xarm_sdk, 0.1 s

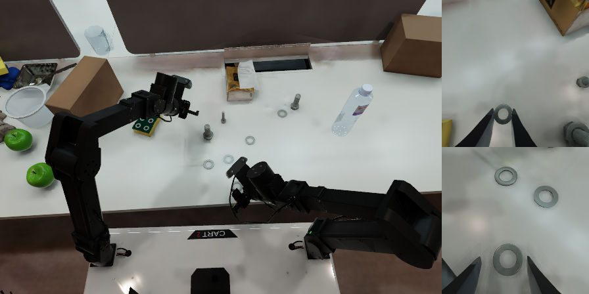R 189 -94 27, 45 47 -76, 72 -69 0, 48. L 469 88 77, 55 -25 -80, -41 -91 0, 19. Camera -130 -44 832, 50 0 -87, -3 -100 -2
right.set_servo_cartesian([189.4, -94.0, 27.0, -179.9, -40.9, 46.3])
right.set_gripper_position(465)
left.set_servo_cartesian([469.0, 88.1, 76.8, -179.8, -37.3, -24.4])
left.set_gripper_position(179)

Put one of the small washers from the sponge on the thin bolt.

right.set_servo_cartesian([189.3, -94.1, 27.0, -179.9, -41.0, 46.3])
right.set_gripper_position(473)
left.set_servo_cartesian([464.5, 53.9, 82.9, -179.9, -35.2, -27.2])
left.set_gripper_position(0)
